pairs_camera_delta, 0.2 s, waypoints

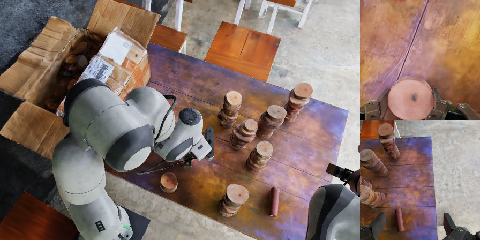R 469 158 919, 17 4 98, 90 39 -18, 88. L 31 150 1340, 0 47 88, -3 88 -47, 68. Camera 1269, 0 -47 -88

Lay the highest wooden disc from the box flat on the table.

L: position x=+2 y=-1 z=+5 rotation rx=-0.4 ry=-0.3 rz=-0.7 grip=-41
